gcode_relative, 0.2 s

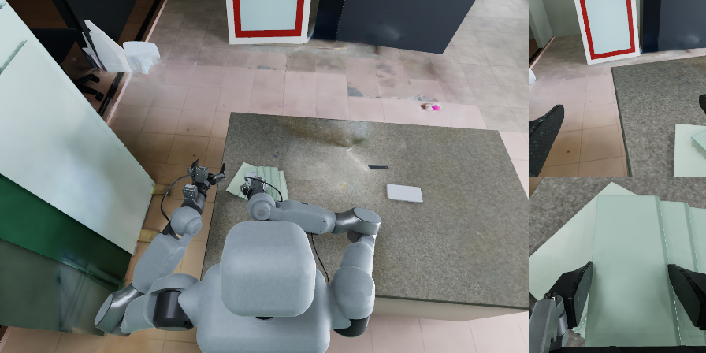R 527 53 54, 69 11 -71, 22 -97 6, 64. L 545 214 187, 96 -14 -25, -14 -99 -1, 100. Camera -100 9 1149, 52 -1 -86, 2 -100 2

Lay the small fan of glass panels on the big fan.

T1 G91 G1 X0.8 Y-0.2 Z0.0 A-0.2 B-0.1 C0.2 S22.4
